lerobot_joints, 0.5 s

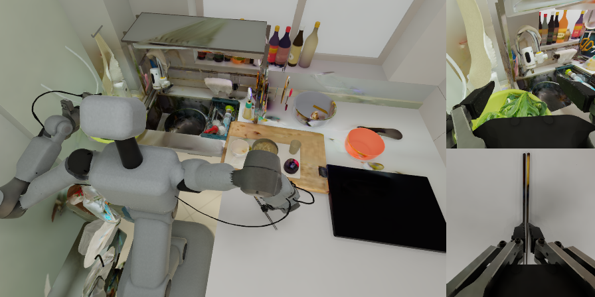R joints -39 -49 -64 116 53 10 -31, 50 -536 210, 14 11 -98, 59 -80 -1, 9. L joints 124 -36 -109 -140 -87 32 2, 417 324 523, 93 -26 -26, -27 -96 -1, 100. Camera -383 -387 1336, 57 8 -82, 15 -99 0
{"right_j1.pos": -39.3, "right_j2.pos": -49.5, "right_j3.pos": -63.8, "right_j4.pos": 116.1, "right_j5.pos": 53.0, "right_j6.pos": 10.0, "right_j7.pos": -30.8, "right_grip.pos": 9, "left_j1.pos": 124.2, "left_j2.pos": -36.1, "left_j3.pos": -108.8, "left_j4.pos": -140.4, "left_j5.pos": -87.4, "left_j6.pos": 31.9, "left_j7.pos": 1.9, "left_grip.pos": 100}

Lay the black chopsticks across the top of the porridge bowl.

{"right_j1.pos": -40.8, "right_j2.pos": -57.9, "right_j3.pos": -53.5, "right_j4.pos": 116.7, "right_j5.pos": 55.1, "right_j6.pos": 11.9, "right_j7.pos": -41.8, "right_grip.pos": 0, "left_j1.pos": 124.2, "left_j2.pos": -36.1, "left_j3.pos": -108.8, "left_j4.pos": -140.4, "left_j5.pos": -87.4, "left_j6.pos": 31.9, "left_j7.pos": 1.9, "left_grip.pos": 100}
